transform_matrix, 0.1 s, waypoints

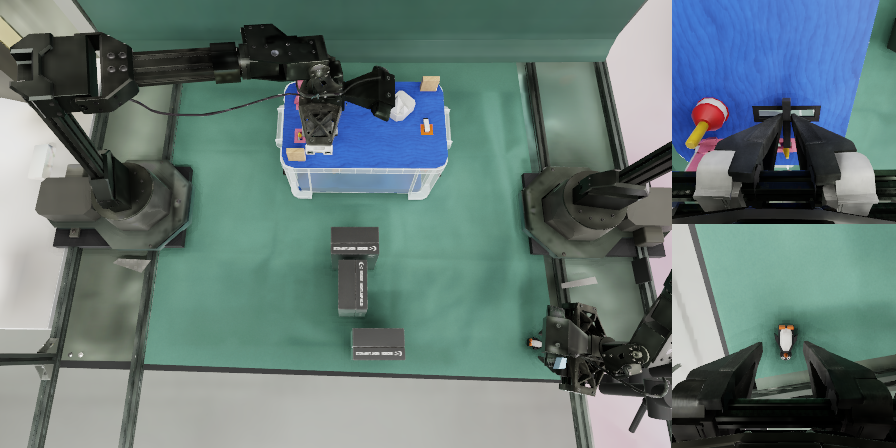R -276 -365 28, 4 30 -95, 98 -18 -1, 40. L 91 68 182, 0 0 -100, -100 -1 0, 7. Camera -302 24 873, 30 2 -95, 2 -100 -1
right matrix: 0.177 0.983 0.043 -0.276 0.935 -0.181 0.305 -0.365 0.308 -0.014 -0.951 0.028; gripper: 0.040
left matrix: 0.014 -1.000 0.001 0.091 -1.000 -0.014 0.001 0.068 -0.001 -0.001 -1.000 0.182; gripper: 0.007

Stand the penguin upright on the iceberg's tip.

right matrix: 0.180 0.982 0.052 -0.272 0.934 -0.187 0.305 -0.362 0.309 -0.006 -0.951 0.020
left matrix: 0.006 -1.000 0.002 0.091 -1.000 -0.006 -0.008 0.067 0.008 -0.002 -1.000 0.182; gripper: 0.000
